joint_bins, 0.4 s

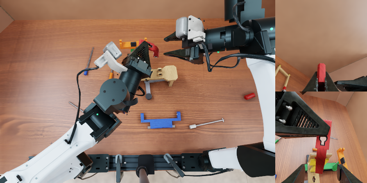R joints 9 94 107 -71 -56 -70, 329 -59 376, 18 86 -48, 97 -6 25, 40. L joints -46 69 47 26 -23 -59, 332 10 373, 92 -37 8, -24 -42 87, 8. Camera 62 30 787, 31 0 -95, -1 -100 0

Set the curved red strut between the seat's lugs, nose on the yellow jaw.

128 128 128 128 128 128 109 128 128 127 129 128 128 0
